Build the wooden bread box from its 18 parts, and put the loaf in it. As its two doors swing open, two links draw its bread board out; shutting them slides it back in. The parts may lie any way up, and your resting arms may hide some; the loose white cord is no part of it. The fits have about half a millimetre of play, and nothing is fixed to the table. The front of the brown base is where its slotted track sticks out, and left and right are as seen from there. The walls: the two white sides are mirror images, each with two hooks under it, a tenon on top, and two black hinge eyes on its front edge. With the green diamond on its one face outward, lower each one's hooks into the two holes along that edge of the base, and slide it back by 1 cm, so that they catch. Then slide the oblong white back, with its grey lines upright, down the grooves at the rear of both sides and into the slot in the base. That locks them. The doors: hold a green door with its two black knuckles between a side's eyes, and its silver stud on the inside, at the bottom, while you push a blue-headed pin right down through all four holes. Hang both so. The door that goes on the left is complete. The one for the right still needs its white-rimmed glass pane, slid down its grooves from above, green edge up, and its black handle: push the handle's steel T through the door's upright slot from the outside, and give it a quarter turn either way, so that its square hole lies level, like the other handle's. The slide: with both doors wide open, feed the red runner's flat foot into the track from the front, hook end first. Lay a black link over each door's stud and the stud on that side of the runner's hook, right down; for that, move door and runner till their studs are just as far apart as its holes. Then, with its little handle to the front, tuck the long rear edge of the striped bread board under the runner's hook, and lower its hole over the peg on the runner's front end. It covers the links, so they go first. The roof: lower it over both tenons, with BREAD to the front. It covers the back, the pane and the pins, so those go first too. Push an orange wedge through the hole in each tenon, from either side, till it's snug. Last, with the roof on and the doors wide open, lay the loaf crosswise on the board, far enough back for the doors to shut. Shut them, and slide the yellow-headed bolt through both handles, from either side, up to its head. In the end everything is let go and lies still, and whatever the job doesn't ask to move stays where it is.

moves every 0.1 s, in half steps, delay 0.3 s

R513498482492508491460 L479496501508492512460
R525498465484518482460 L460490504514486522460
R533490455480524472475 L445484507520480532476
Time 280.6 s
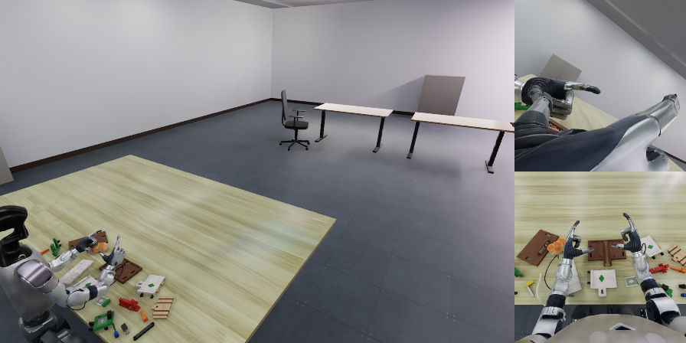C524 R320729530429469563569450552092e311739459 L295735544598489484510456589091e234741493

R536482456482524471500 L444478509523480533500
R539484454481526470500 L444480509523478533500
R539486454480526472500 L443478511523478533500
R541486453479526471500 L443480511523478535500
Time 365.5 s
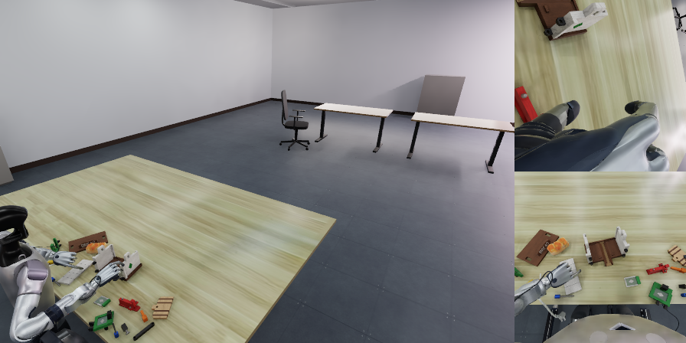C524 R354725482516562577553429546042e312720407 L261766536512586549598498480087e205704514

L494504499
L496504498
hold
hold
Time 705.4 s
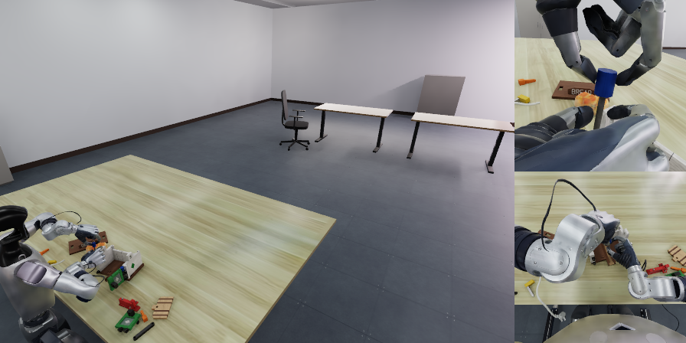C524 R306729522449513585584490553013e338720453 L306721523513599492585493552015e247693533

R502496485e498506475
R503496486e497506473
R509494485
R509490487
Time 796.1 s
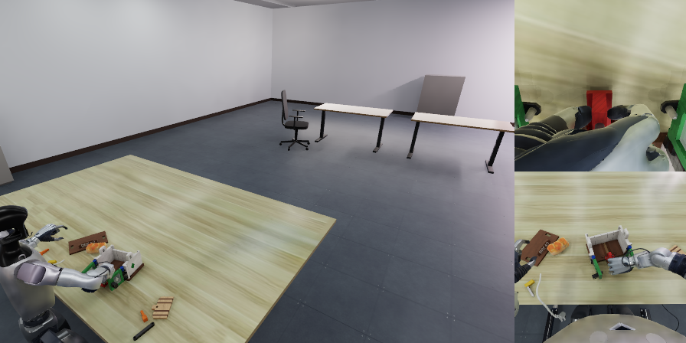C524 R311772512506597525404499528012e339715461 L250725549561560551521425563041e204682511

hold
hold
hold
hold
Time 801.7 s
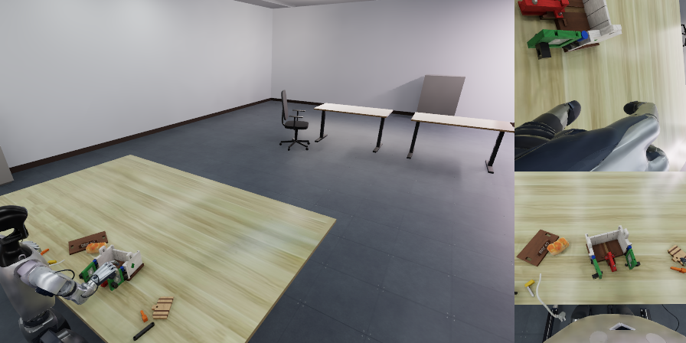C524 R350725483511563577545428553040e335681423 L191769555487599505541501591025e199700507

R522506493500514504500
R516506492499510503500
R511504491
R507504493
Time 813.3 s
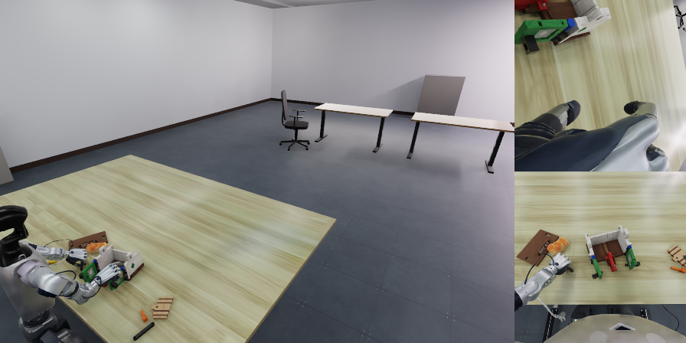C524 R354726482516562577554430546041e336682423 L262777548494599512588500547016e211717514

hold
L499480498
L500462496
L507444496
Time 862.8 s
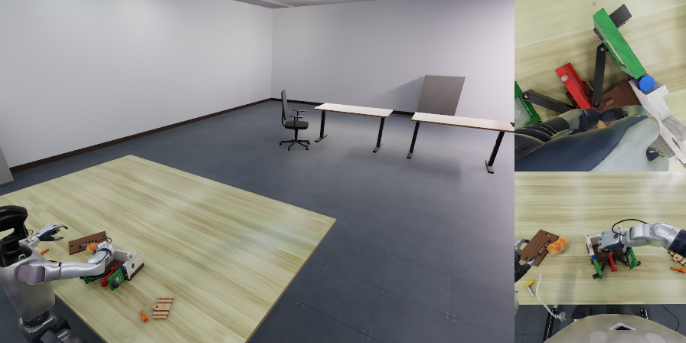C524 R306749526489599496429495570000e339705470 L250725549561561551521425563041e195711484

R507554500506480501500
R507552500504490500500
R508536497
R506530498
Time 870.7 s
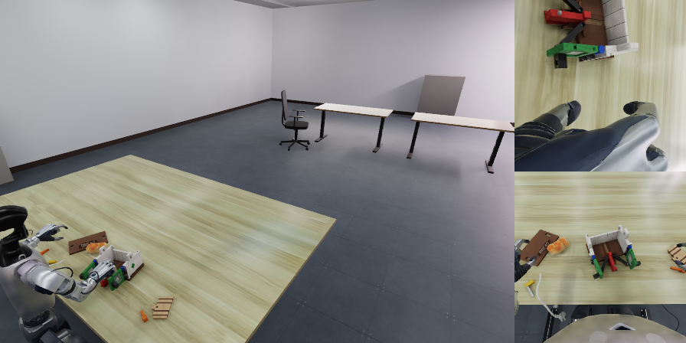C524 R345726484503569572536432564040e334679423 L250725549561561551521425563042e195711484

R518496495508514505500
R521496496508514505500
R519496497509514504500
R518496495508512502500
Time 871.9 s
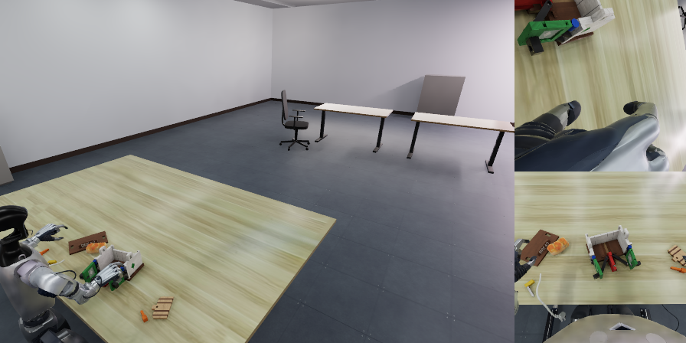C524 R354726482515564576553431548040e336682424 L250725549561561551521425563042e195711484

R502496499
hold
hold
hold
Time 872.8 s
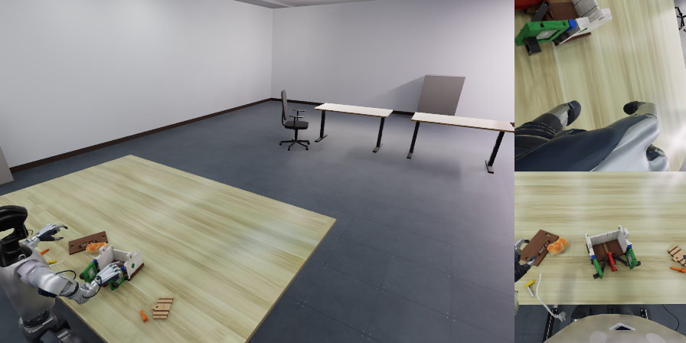C524 R354726482515562577553430547040e336682424 L250725549561561551521425563042e195711484

R538554500461486475500
R539554499461486475500
R539554499462486474500
R542552499462486474500
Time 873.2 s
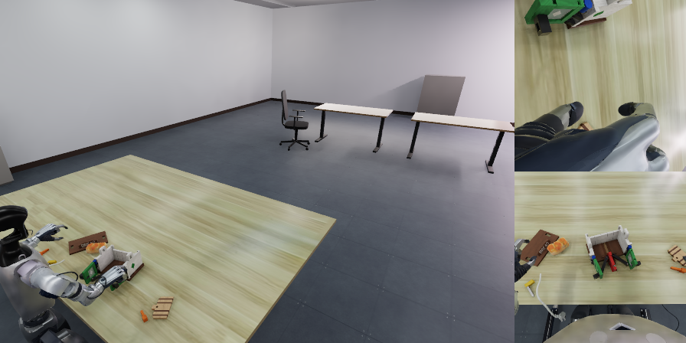C524 R359733482517574565545435562033e337685424 L250725549561561551521425563042e195711484

R542550499461486473500
R544550498459486474500
R543552496459486474500
R543554496461486475500
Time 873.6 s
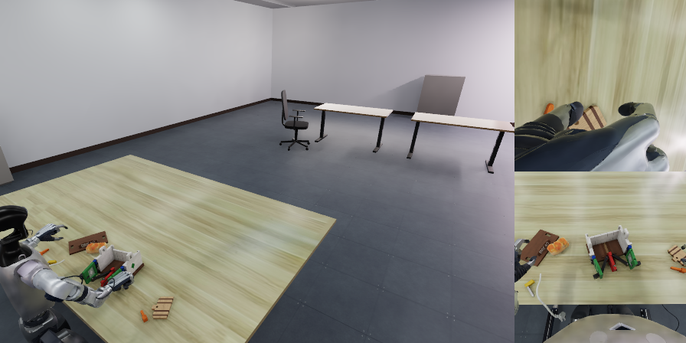C524 R365743481522584549531446578033e339690425 L250725549561561551521425563042e195711484

R542554495461486475500
R543554496461486475500
R544554495459486474500
R542550495462488477500
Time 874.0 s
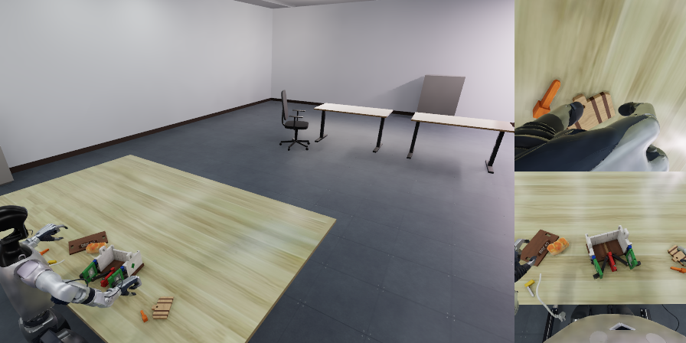C524 R371751481529589534519460590033e341695427 L250725549561561551521425563042e195711484

R536542493465490479500
R532534494472492482500
R521520496482494487500
R519514497486496490500
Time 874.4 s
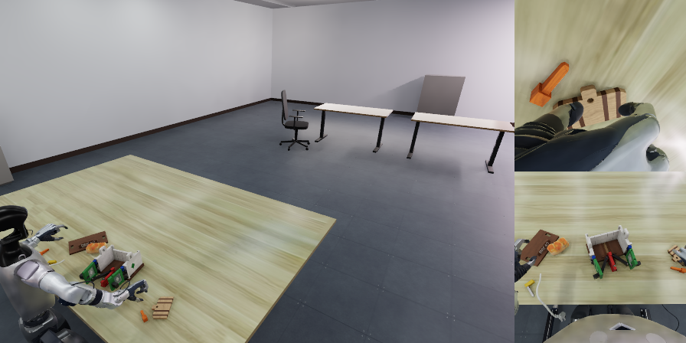C524 R377761481539591517508479597033e342700431 L250725549561561551521425563042e195711484

R516512499487496491500
R517514504487496491500
R515512502487496491500
R515510502489496490500
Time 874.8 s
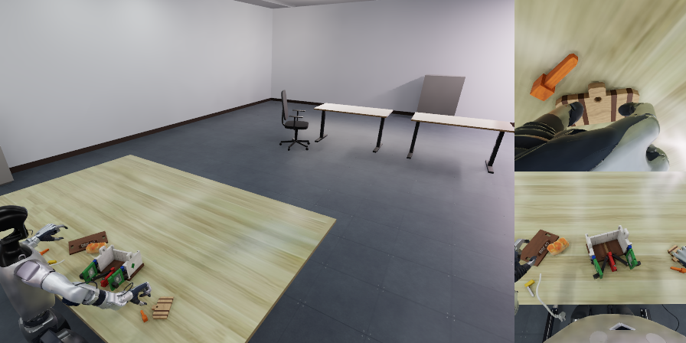C524 R380766480544589507503490600033e343704434 L250725549561561551521425563042e195711484

R514510500490496492500
R515510502490496492500
R513506501493498493500
R508500502497498495500
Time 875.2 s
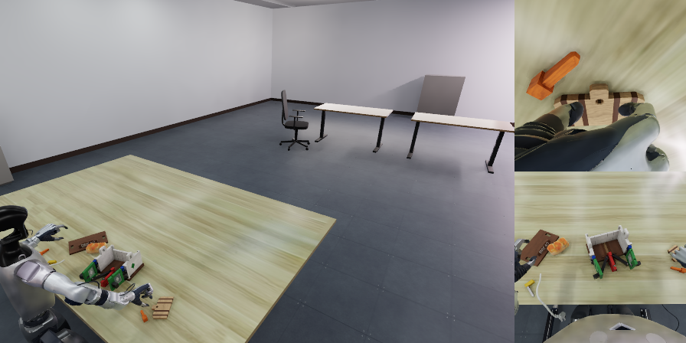C524 R382768480547588503500497600033e343705436 L250725549561561551521425563042e195711484

R507496503
R505496504
R505496504
R503496505
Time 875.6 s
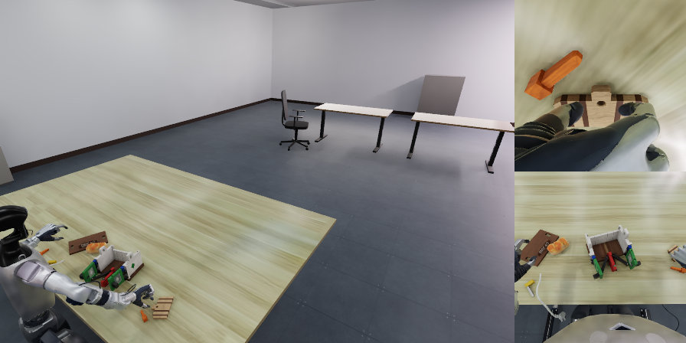C524 R383770480549587501499500600033e343706437 L250725549561561551521425563042e195711484

R505496504
R504498502
hold
hold
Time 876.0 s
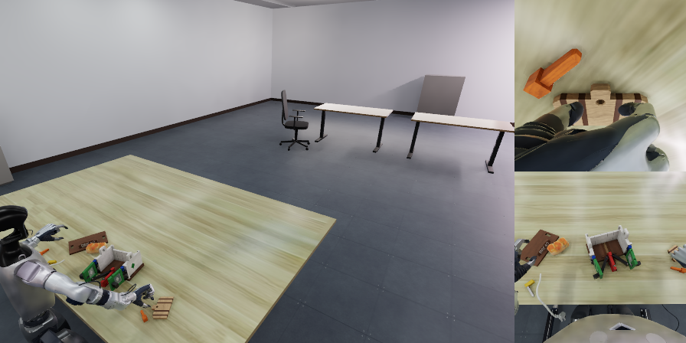C524 R383769480549587501499500600032e343706437 L250725549561561551521425563042e195711484

hold
R503510501
R507520500
R511524498500502500500
R512520492
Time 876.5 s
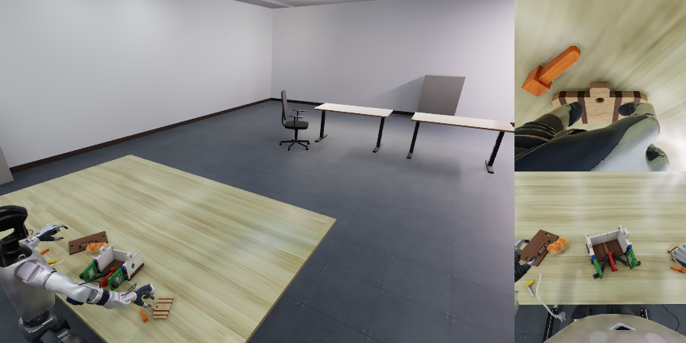C524 R384769480550587501499500600032e343707438 L250725549561561551521425563042e195711484

R509516492
R507514493
R506516494
R507518493
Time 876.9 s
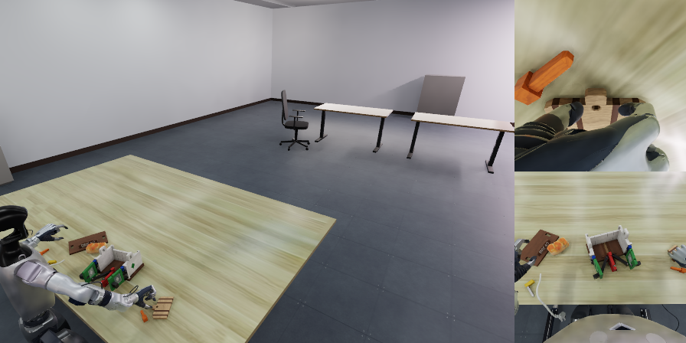C524 R385773481550586502498499600032e343711441 L250725549561561551521425563042e195711484

R507516493
R506510491
R504506491
R500504493
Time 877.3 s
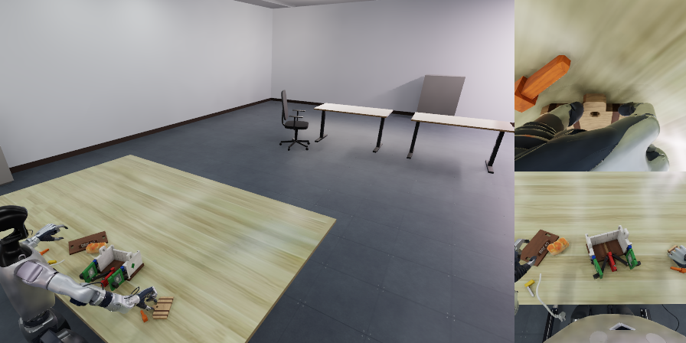C524 R386775481550586502498499600032e342713442 L250725549561561551521425563042e195711484

R498504494
R500502496
R500502496
R501502494
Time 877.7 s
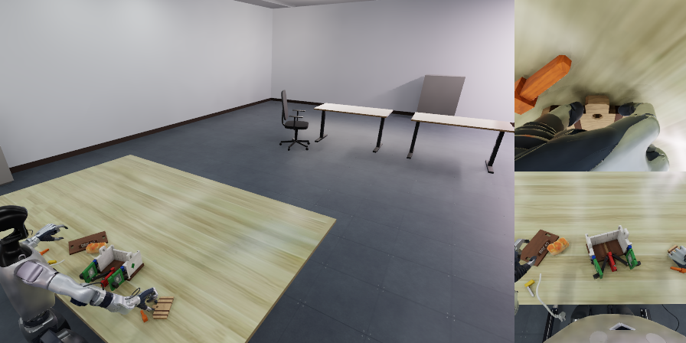C524 R386776481550587501498500600032e342714443 L250725549561561551521425563042e195711484

hold
hold
hold
R502502499500502500494
R500506500500502500494
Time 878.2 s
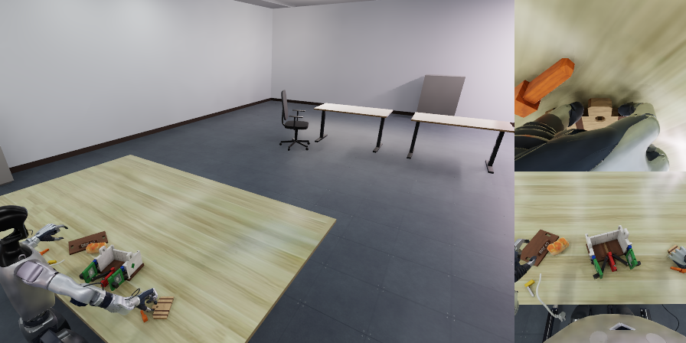C524 R386776480550587501499500600032e342714443 L250725549561561551521425563042e195711484

R500506500500500500472
R499504503500500500475
R498502501500500500481
R498502501500500500481
R498502501500500500481
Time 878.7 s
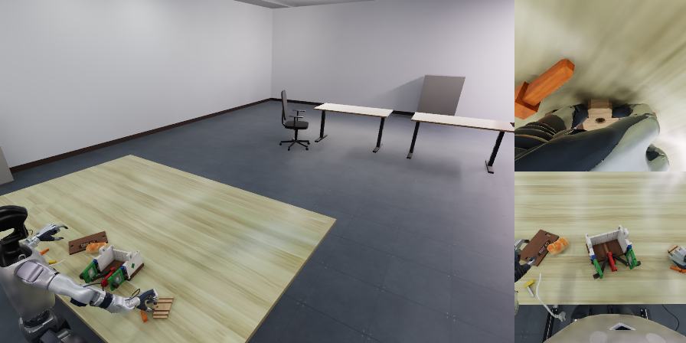C524 R386777480550587500500500600021e342715443 L250725549561561551521425563042e195711484

hold
hold
hold
hold
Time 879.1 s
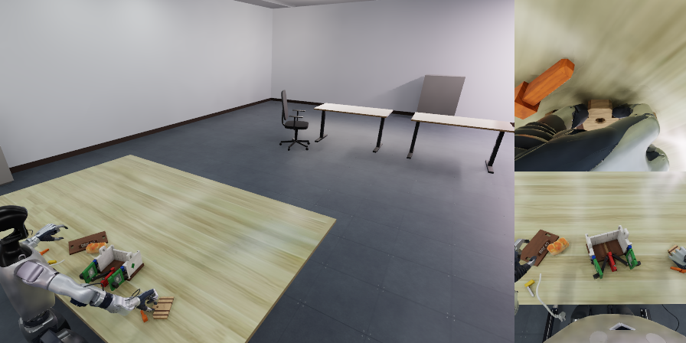C524 R386777480550586501500500600021e342714442 L250725549561561551521425563042e195711484

R498472501
R498444501
R495404508
R491382515
R486368519504494502490
R475372523503490505490
R457404537502484511490
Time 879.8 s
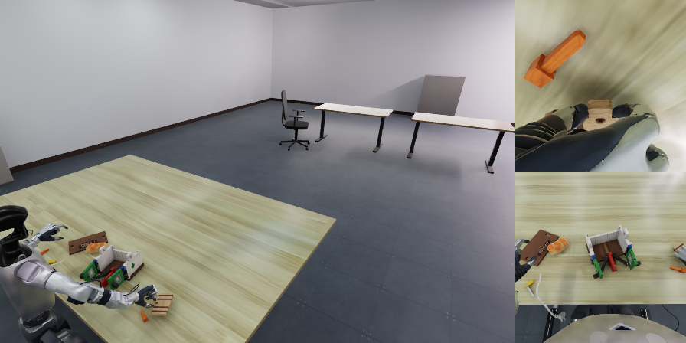C524 R388766478551586498502501600021e343705438 L250725549561561551521425563042e195711484

R443434548502478515490
R434456556503476519490
R458466539503484512490
R455472538502482511490
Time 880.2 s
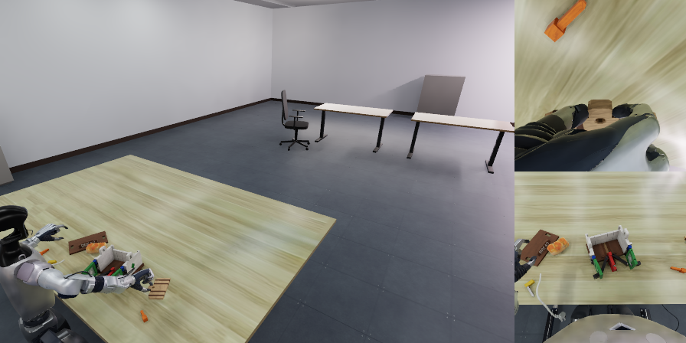C524 R384746481548588501498500600021e342691431 L250725549561561551521425563042e195711484

R447474543503478512490
R435470554504474514490
R429474552504472517490
R425474550502470515490
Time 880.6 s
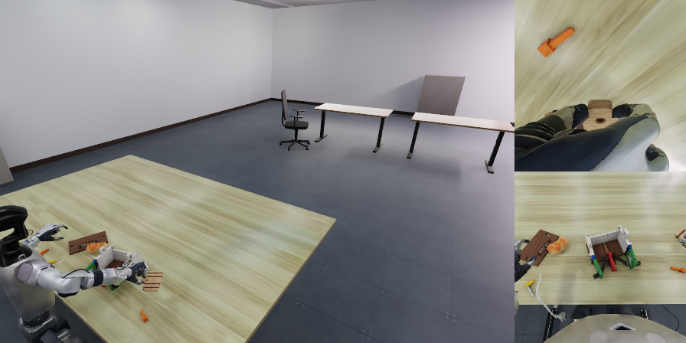C524 R374742488539592505485501599021e342689432 L250725549561561551521425563042e195711484

R427476549504472514490
R425474546503470512490
R422474545503468512490
R429474541504470510490
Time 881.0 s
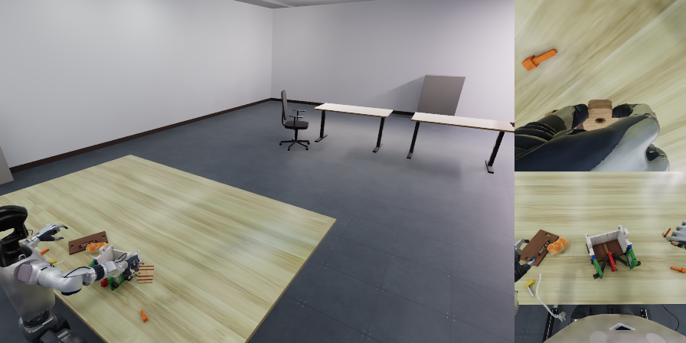C524 R364739495530595509472500596021e343688433 L250725549561561551521425563042e195711484

R427474537504468510490
R423472535504466510490
R430474531504470510490
R427474527503468508490
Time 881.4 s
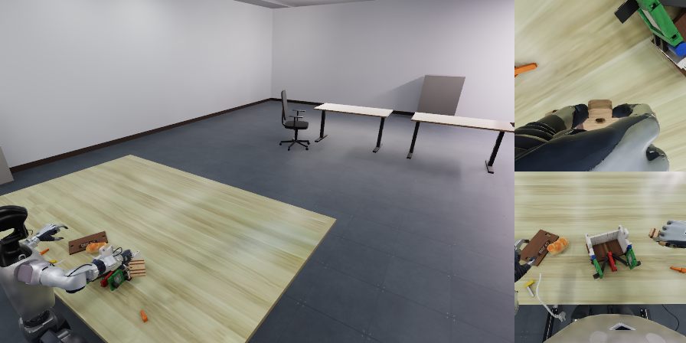C524 R351737502520597513455498589021e344689437 L250725549561561551521425563042e195711484

R424474525503464505490
R433474521505468504490e506512520
R433476517504466502490e506514520
R425474517506462501490
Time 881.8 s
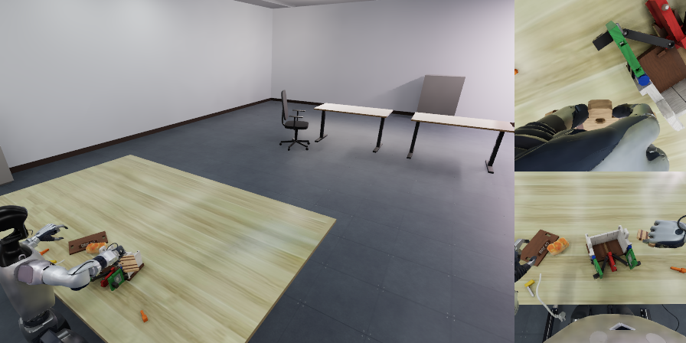C524 R339735506513598515439496579021e345690440 L250725549561561551521425563042e195711484

R441474516507468500490
R444480509506468498490
R439482508505462497490
R425486505506454494490
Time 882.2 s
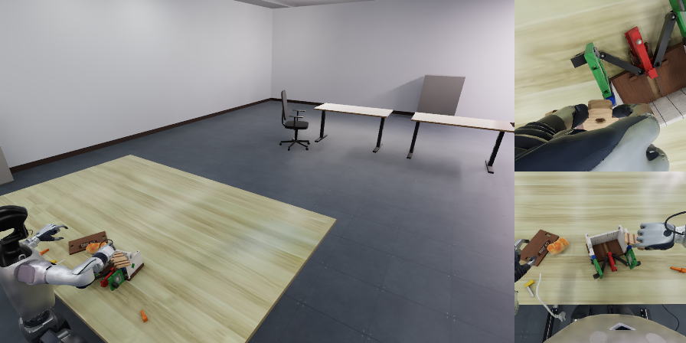C524 R329733507508598516427495568021e346692444 L250725549561561551521425563042e195711484

R427494501506452491490
R436520496507454488490
R440540496509454487490
R463530498506470491490
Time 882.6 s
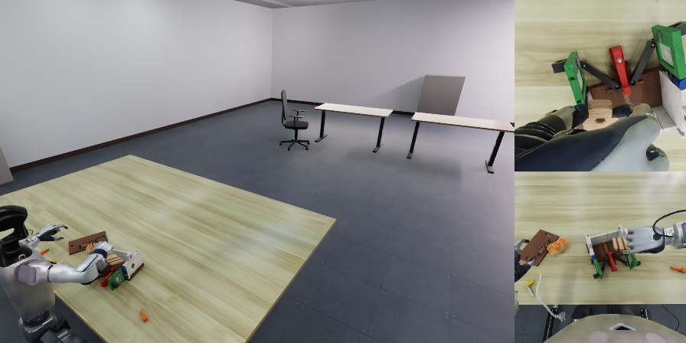C524 R319732508506598518414496551021e346693449 L250725549561561551521425563042e195711484

R482540502506484494490
R493554504506492498490
R493568504506494498490
R498548508508496497490
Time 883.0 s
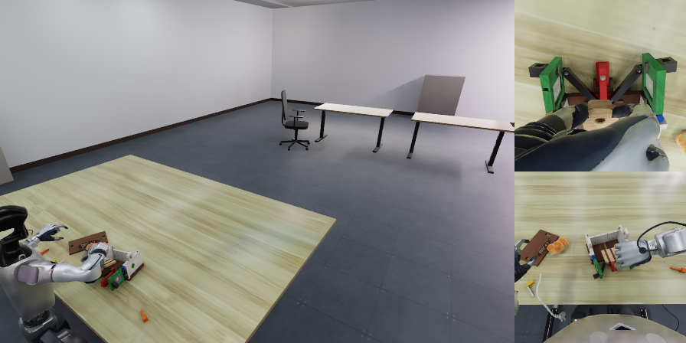C524 R310739507506598520405500531021e346697454 L250725549561561551521425563042e195711484

R499538510508498497490
R499534510506498498490
R496532509
R498526508
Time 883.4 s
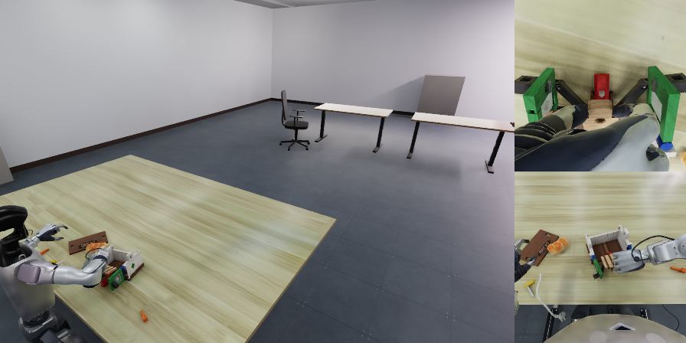C524 R310751506507598521404500529021e345703454 L250725549561561551521425563042e195711484

R498518508
R498514508
R495510508506496501490
R495510508
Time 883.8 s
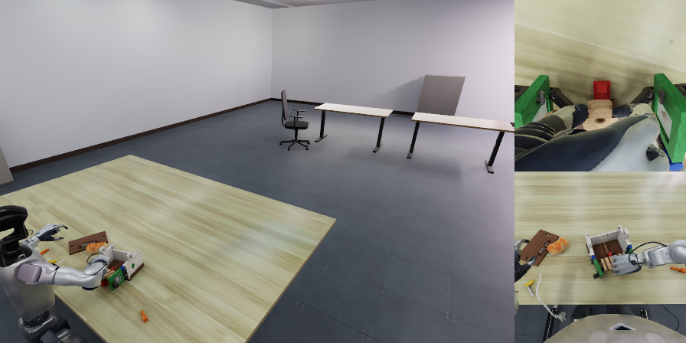C524 R310757506507598521404501529021e344706455 L250725549561561551521425563042e195711484

R495508508
R495508508
R494504506
R494498506
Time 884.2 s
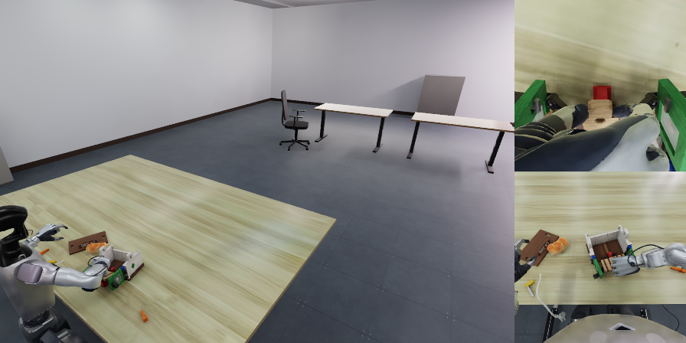C524 R310760506507597521404501528021e344708455 L250725549561561551521425563042e195711484

R495492508
R495492508
R494492506
R494492506
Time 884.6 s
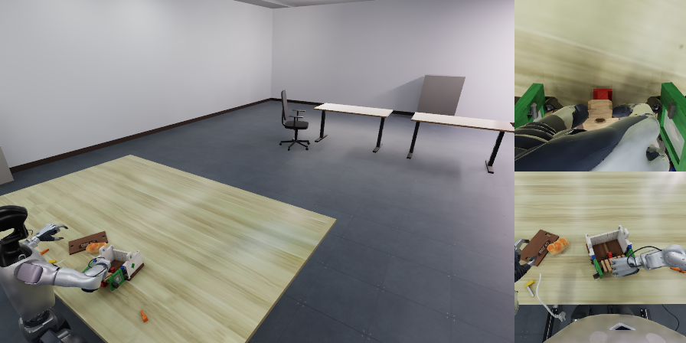C524 R310762506507597521404501528021e343709455 L250725549561561551521425563042e195711484

R494492506
R494492506
R498494504
R499496503
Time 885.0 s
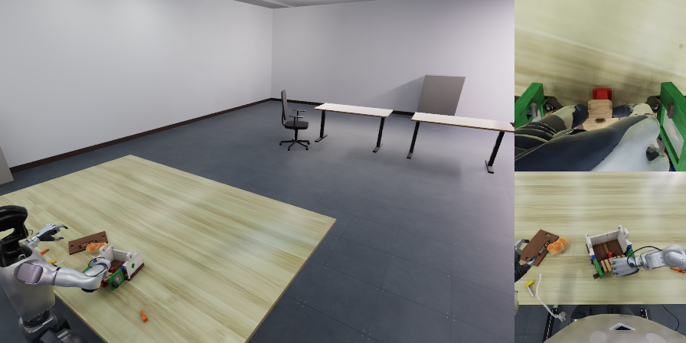C524 R310762507507597522404500528021e343709455 L250725549561561551521425563042e195711484

hold
hold
hold
hold
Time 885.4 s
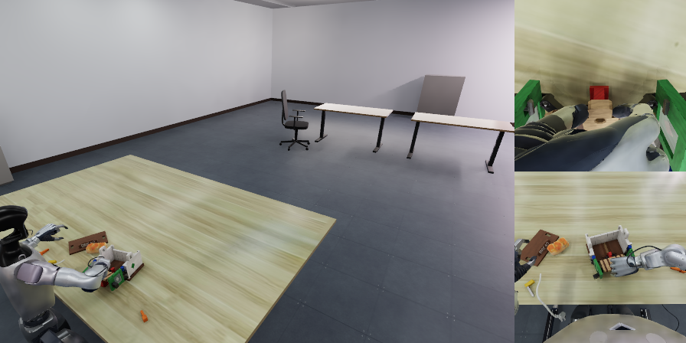C524 R309761507506597523404500527021e343709456 L250725549561561551521425563042e195711484

R503504501
R503508501502502499490
R505510504
R505512504502502499490
R504512507
R504512507502500499490
R502512503
R503508501
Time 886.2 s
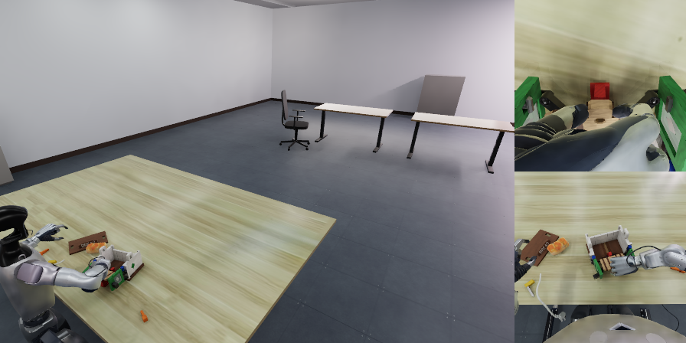C524 R310762508507596525404500527021e343709456 L250725549561561551521425563042e195711484

R501506497
R500506496
R500506496
R500506496
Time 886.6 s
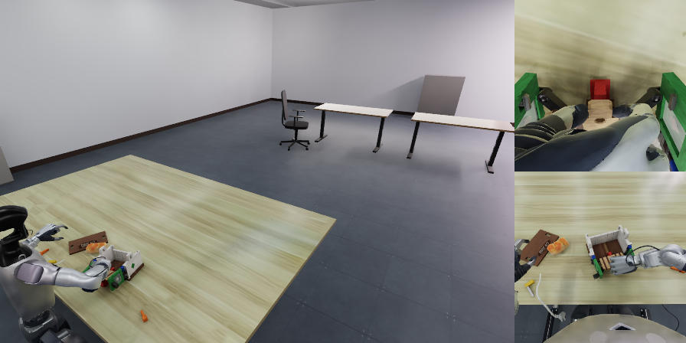C524 R310762509507596527404500527021e343710456 L250725549561561551521425563042e195711484

R500504496
R501504497
hold
hold
R501504502
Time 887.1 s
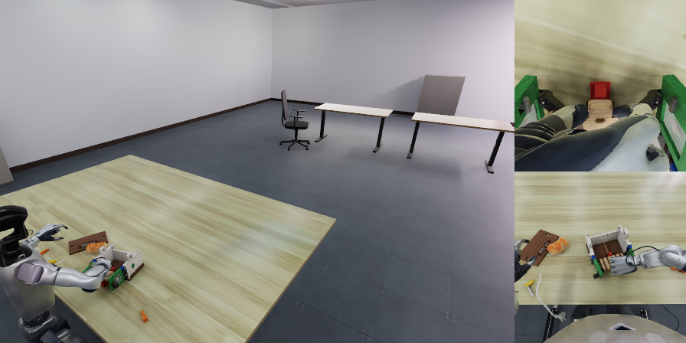C524 R310763509507596526404500527021e343710456 L250725549561561551521425563042e195711484

R502504506502500499490
R504506510
R506506513
R505504508
R505504504
R503502498
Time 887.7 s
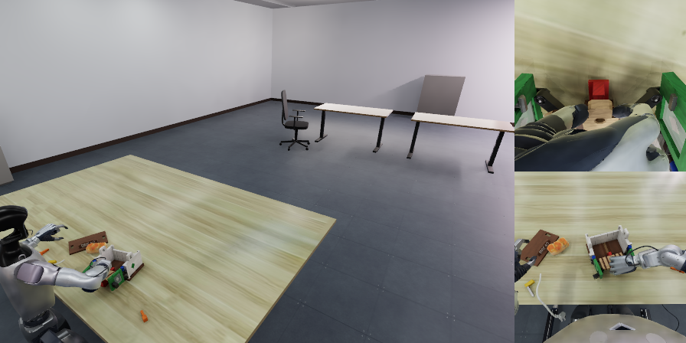C524 R310763510506596527404499527021e342711457 L250725549561561551521425563042e195711484

R503502498
R503502498
R503502498
R504502500
R503502498
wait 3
R503506498508500497490
R504512495516500495490
R502514496525500494490
R501516497525500494490
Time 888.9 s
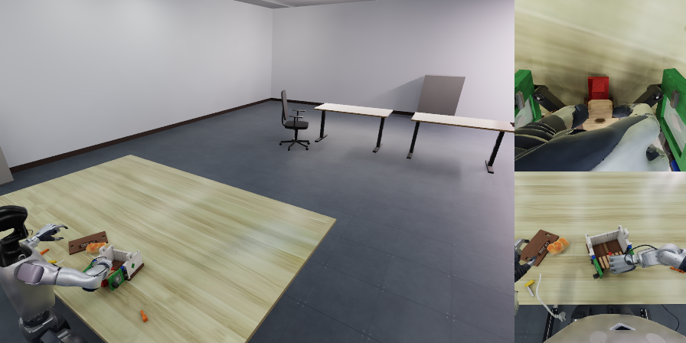C524 R310764511507596528404499527021e342711458 L250725549561561551521425563042e195711484

R500510500516500495490
R500504500508498497490
hold
hold
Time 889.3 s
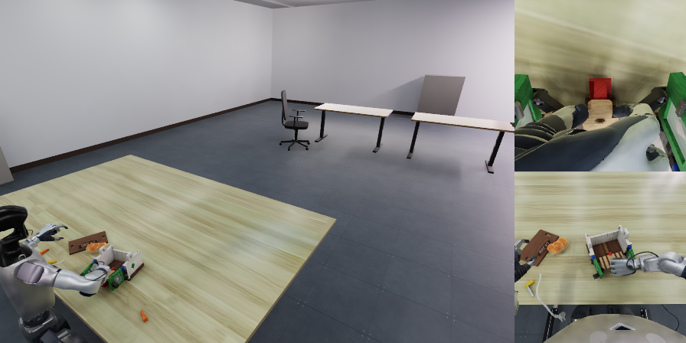C524 R311766511509592539404498527021e342713454 L250725549561561551521425563042e195711484

hold
hold
R497504499506500498490
R497508499511500498490
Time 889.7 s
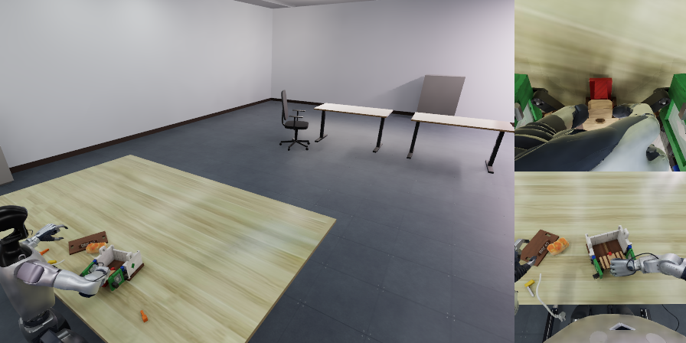C524 R311766511510591541404499527021e342714453 L250725549561561551521425563042e195711484

R497510499514500496490
R496512500516500495490
R494508499510500496490
R496504500
R497502499
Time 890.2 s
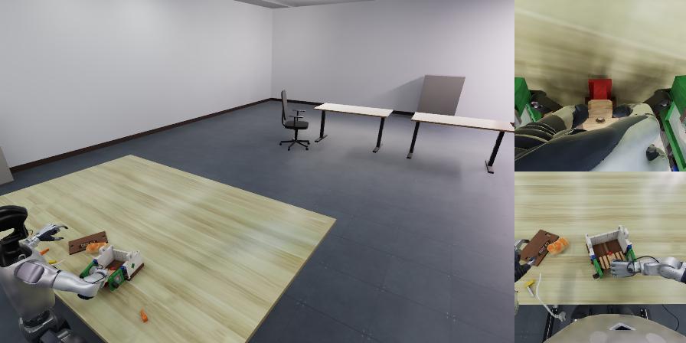C524 R311767511512588546404499527021e341715452 L250725549561561551521425563042e195711484

R497502499
R496502498
R496502498
R494502499
R497502499
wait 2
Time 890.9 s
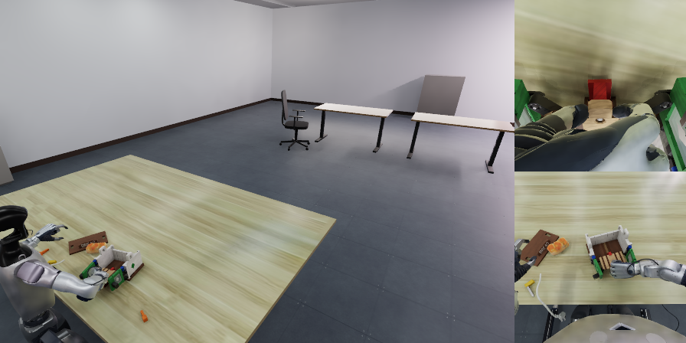C524 R311768511513586549404499527021e341716451 L250725549561561551521425563042e195711484

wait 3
R498500501500500500516
R501496502500500500516
R501498502500500500513
R498492504
R496492505
R496492505
